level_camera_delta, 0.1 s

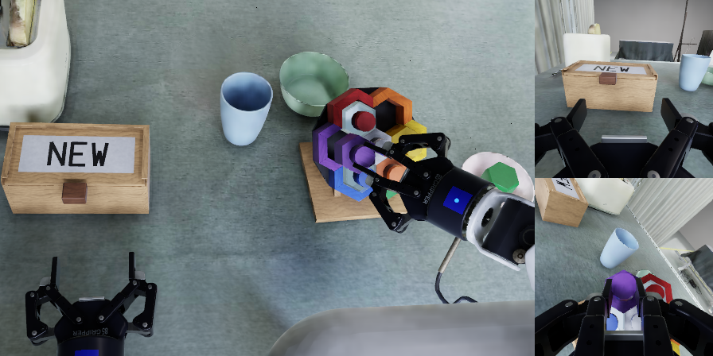R 223 690 490, -66 36 66, 39 -58 71, 27. L -118 765 364, -11 1 99, 99 -5 11, 88. Camera 845, 11 83 54, 99 -13 0

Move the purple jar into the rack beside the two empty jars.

R499503504500500500473
